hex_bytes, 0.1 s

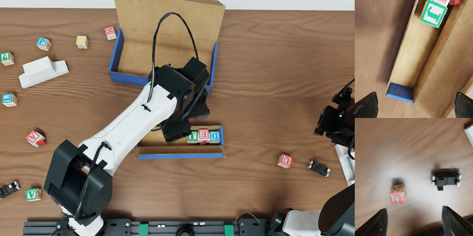R 413 749 208, 0 100 0, 90 0 -44, 50. L 1 759 236, -1 100 0, 37 0 -93, 69. Camera 903, 2 95 32, 100 -2 0

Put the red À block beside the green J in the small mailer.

80080080080080080076470372F809800804657425
